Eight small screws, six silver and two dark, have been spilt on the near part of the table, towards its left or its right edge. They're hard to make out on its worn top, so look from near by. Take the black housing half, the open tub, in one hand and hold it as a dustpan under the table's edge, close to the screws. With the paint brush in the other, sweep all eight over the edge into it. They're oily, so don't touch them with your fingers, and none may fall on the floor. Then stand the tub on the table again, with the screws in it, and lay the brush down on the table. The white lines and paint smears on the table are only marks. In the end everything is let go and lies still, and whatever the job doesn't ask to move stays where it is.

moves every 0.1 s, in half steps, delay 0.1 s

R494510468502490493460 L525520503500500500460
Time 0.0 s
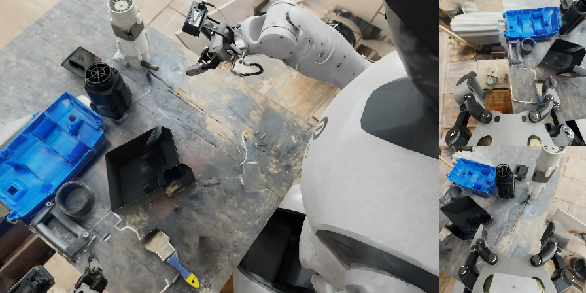C566 R483683393420557519523499597121e603679364 L431683261439560552564499577120e542673215

R488520434503480484460 L549540505499502498460
R478528403502470478467 L578566509499502496460
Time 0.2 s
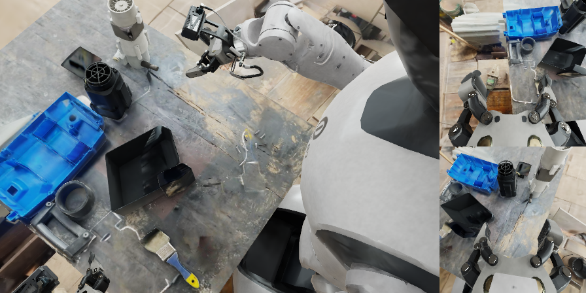C566 R483685389422560516518498598099e602679365 L434685261438559552564499577098e546673215

R475530390503466475486 L592574510497502497466
R473532384505464474495 L602582515498504494478
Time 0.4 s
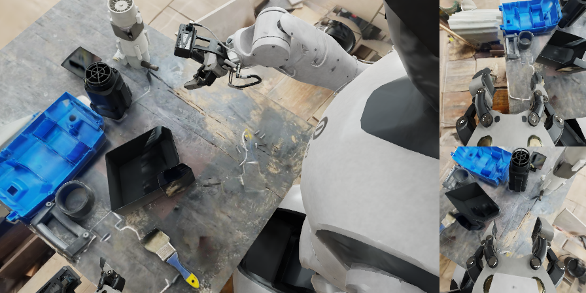C566 R481688379426567508507496600078e598679366 L441691261439560551564500577070e555672215

R473532382505464474500 L601580513499502496490
R473532382503464475500e425492516 L601582513498502494500
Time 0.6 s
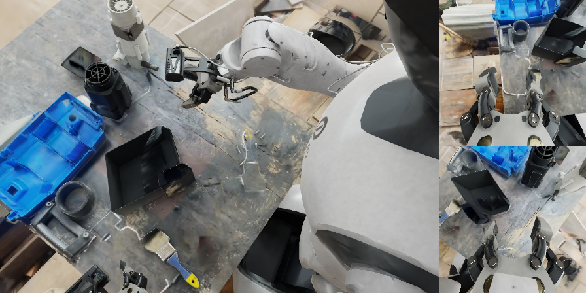C566 R479692367433574500494495600076e592679367 L451699263439561551565501576056e565670216

R473530382503464475500e418488516 L604582514498504494500
R474530386505464474500 L601580513
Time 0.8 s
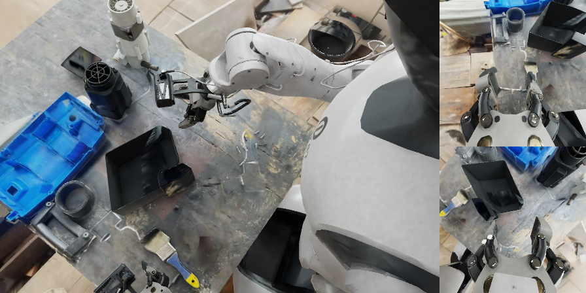C566 R477696354441580492480495598075e584679367 L460707264440562551566501576055e575666217

R473530382503462475500 L603582512500502494500
R473534384503464475500 L598586510497502493500
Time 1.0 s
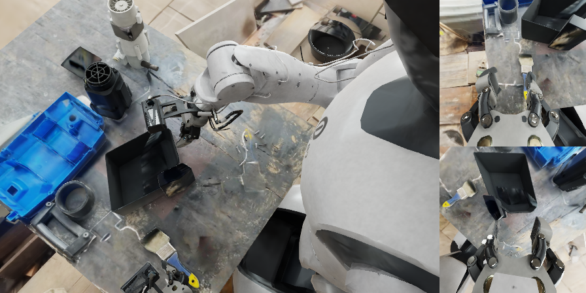C566 R475700342450586485467497594075e575677368 L470714265441562551566501575055e583662217

R473540401508466476500e396448524 L593586510498502494500
R481546439507478485500 L563576508
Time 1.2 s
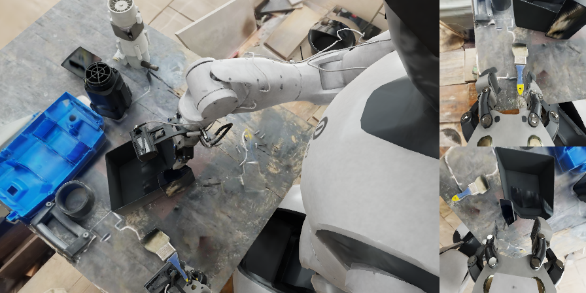C566 R473704330461590480455500589075e566673371 L479722266442563551567502574055e588658217

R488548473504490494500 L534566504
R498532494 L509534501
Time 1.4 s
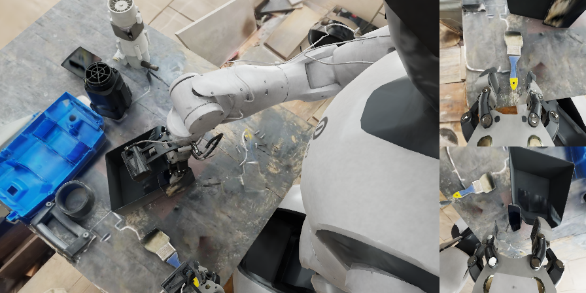C566 R471708325466592479449500586075e560670371 L484730267443564551567501574055e590657217

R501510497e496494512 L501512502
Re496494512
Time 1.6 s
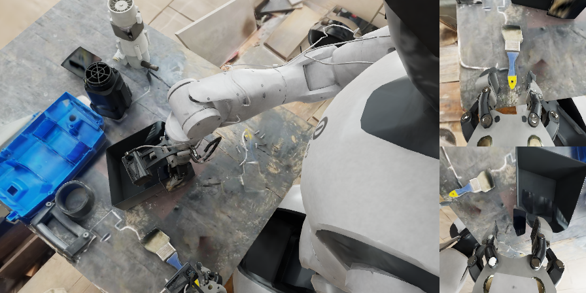C566 R471711324467592479449501586075e559670371 L485733266443564551567500574055e590657217

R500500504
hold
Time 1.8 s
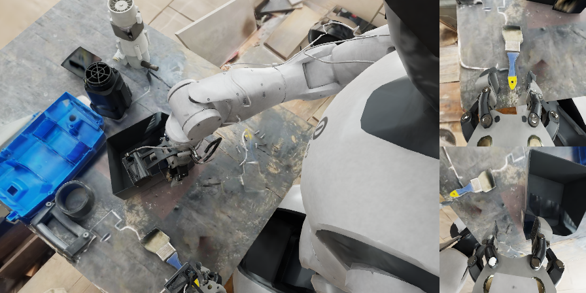C566 R471711324467592479448501586075e559669372 L485733267443564551567500574055e590657217

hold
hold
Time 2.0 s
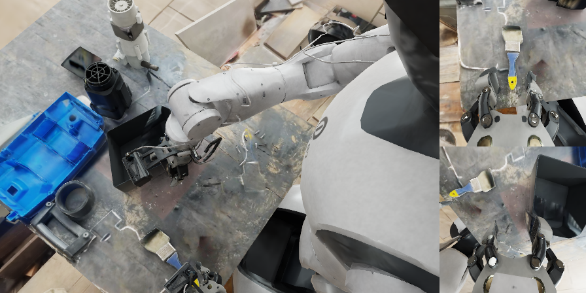C566 R471711324467592480448501586075e559669372 L485733267443564551567500574055e590657217

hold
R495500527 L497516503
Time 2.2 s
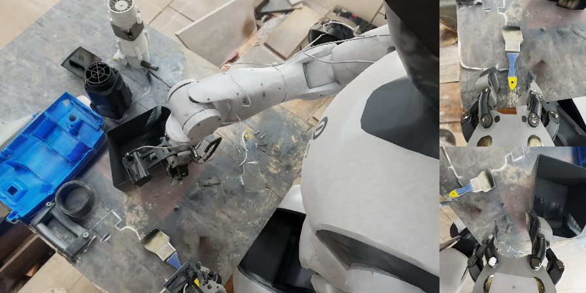C566 R471711324467592480448501586075e559669372 L485733267443564551567500574055e590657217

R494500552 L493532505
R491502578 L492542507
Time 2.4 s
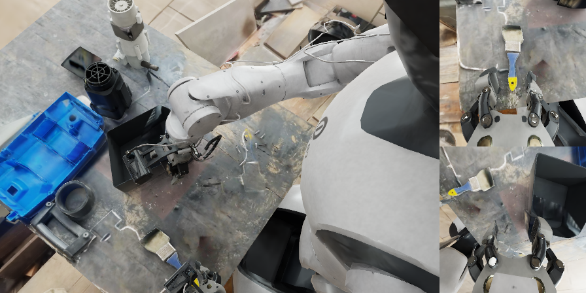C566 R471711327467592479448501585075e560669374 L484735267443564551567500574055e589658217

R489504585e509472563 L490544508
R490528557e501476549 L494532507
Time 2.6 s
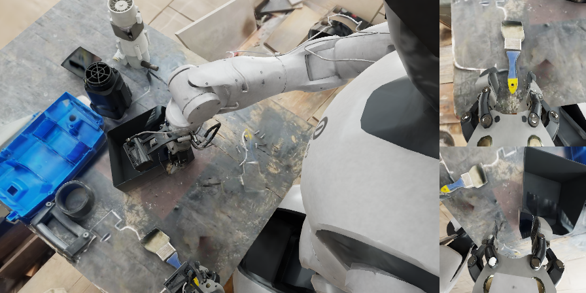C566 R470712334467592478448501585075e561668378 L483739268443564551567500574055e587660217

R487552528 L496520506
R496564500 L499508503
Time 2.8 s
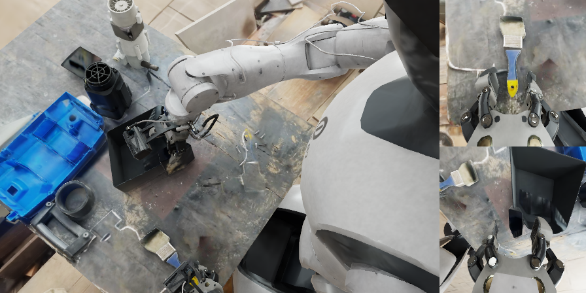C566 R468715340466592479449500586075e561665382 L483742268443564551567500574055e585661218

R495564493
R499550492
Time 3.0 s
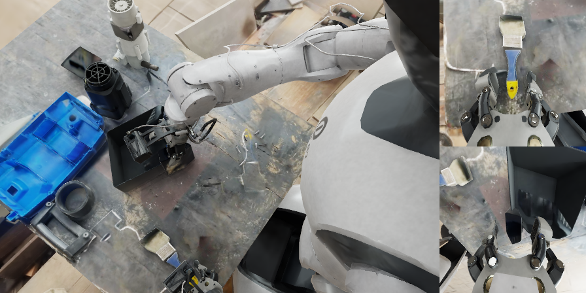C566 R467721340466592480449500586075e561666381 L483743269443564551567500574055e584662218

R502534495e496498500
R500516496e498496505
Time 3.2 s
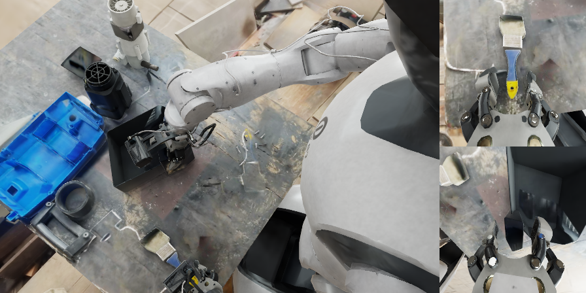C566 R467725339467592479448500586075e560666380 L483743269443564551567500574055e584662218

R501506502
hold
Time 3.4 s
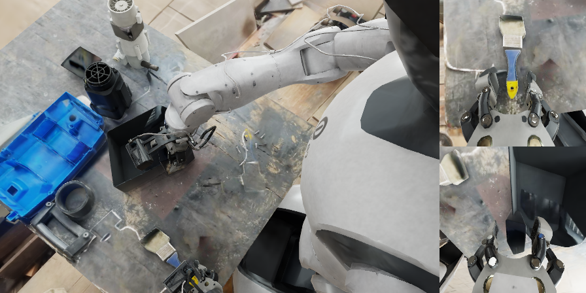C566 R467726338467592479448500586075e560666381 L483743269443564551567500574055e584662218

hold
hold
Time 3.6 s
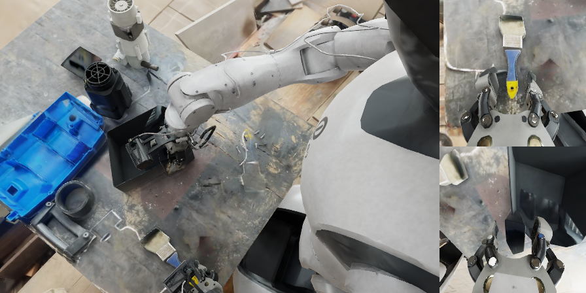C566 R467726339467592480448500586075e560666381 L483743269443564551567500574055e584662218

hold
R500500500500500500460 L500500500500500500460
R500500500500500500460 L500500500500500500460
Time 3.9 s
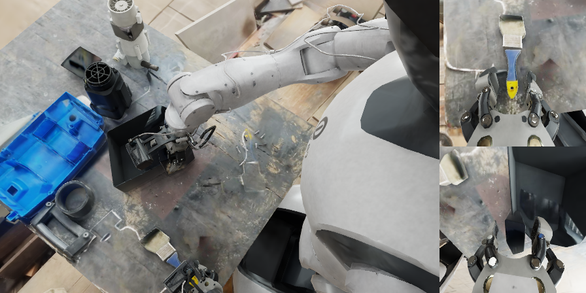C566 R467726339467592480448500586069e560666381 L483743269443564551567500574048e584662218

R500500500500500500460 L500500500500500500460
R500500500500500500460 L500500500500500500477
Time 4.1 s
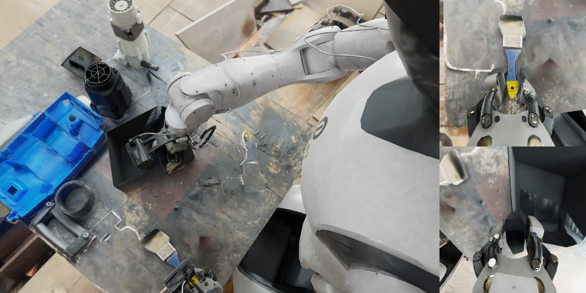C566 R467726339467592480448500586042e560666381 L483743269443564551567500574024e584662218

R500500500500500500461 L500500500500500500477
R500500500500500500461 L500500500500500500477
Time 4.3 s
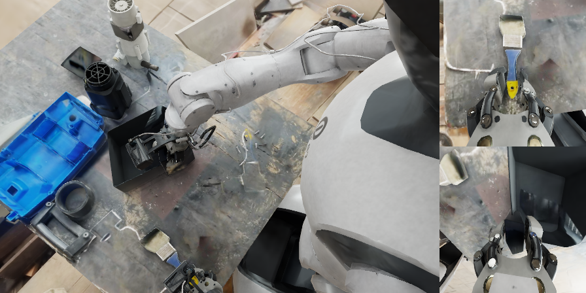C566 R467726339467592480448500586040e560666381 L483743269443564551567500574024e584662218

R500500500500500500461
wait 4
R501472502 L500476500
R503442503 L500452500
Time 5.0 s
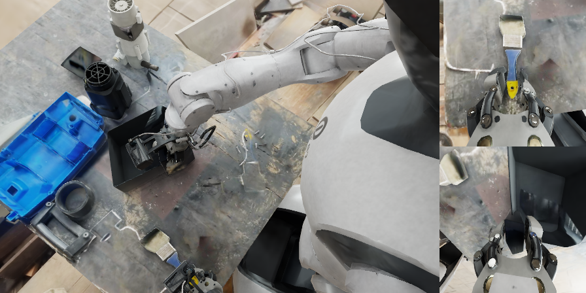C566 R467726339468592480448501586040e560666381 L483742269443564551567500574024e585661218

R535440532500492504490 L500440506494516500490
R575456557500486504490 L502442512489534500490
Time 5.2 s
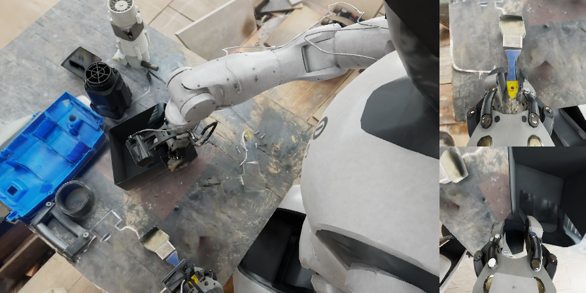C566 R469720340468592479447501585040e562665384 L483737269445565552569500572024e586660216

R607488579502484499490 L499452513486544503490
R612496575500482500490e605462586 L497464514482550504490
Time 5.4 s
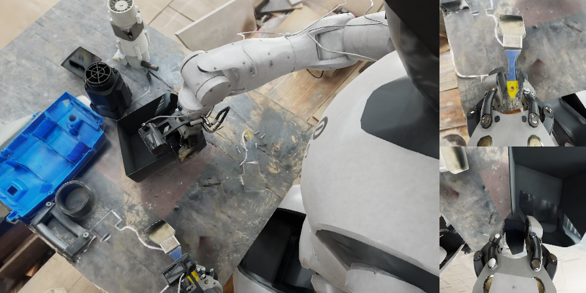C566 R478717347468592477443500582040e570663391 L485732270453568557579503562024e584660212

R611500578500484500490e608448583 L498472518482552503490
R611502580503482501490 L497472520484552502490
